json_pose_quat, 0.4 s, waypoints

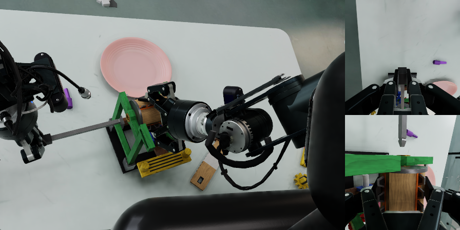R 354 11 159, 51 38 -77, 76 22 61, 63. L 297 228 171, 7 -27 -96, 97 24 1, 16. Camera 3 203 857, 42 -30 -85, -15 -95 27
{"right": {"position": [0.354, 0.011, 0.159], "rotation": [0.106, 0.537, 0.772, 0.322], "gripper": 0.063}, "left": {"position": [0.297, 0.228, 0.171], "rotation": [0.112, 0.609, 0.781, -0.084], "gripper": 0.016}}

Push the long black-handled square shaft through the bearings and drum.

{"right": {"rotation": [0.105, 0.538, 0.772, 0.322], "gripper": 0.045}, "left": {"position": [0.300, 0.220, 0.170], "rotation": [0.119, 0.606, 0.781, -0.094], "gripper": 0.000}}
